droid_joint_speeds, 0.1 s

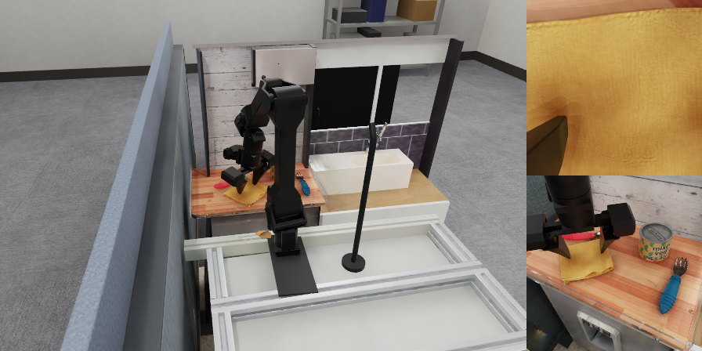R joints 10 92 48 -39 -5 -30, 271 62 29, 12 11 -99, 64 -77 -1, 63. Camera -715 174 677, 84 -14 -52, -16 -99 0

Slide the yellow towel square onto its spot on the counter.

[0.02, 0.07, 0.00, 0.07, 0.00, 0.02, 0.27]
